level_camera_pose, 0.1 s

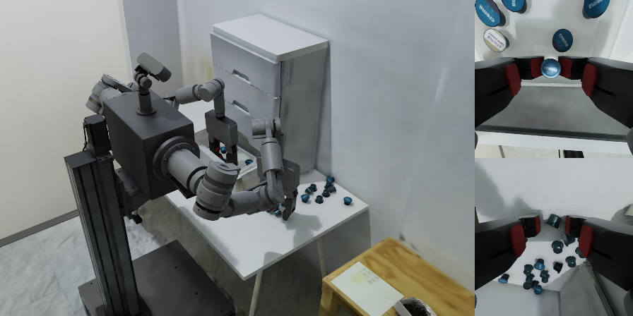R 178 1295 1481, 6 100 7, -80 0 60, 70. L -62 1277 1790, 5 100 5, 64 0 -77, 3. Camera 1316, 0 56 83, 100 0 0
R545824620506600507420500560070 L485819697505600505564500423003

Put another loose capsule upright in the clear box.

R545824620506599508420500560070 L488819699505600505562500421000
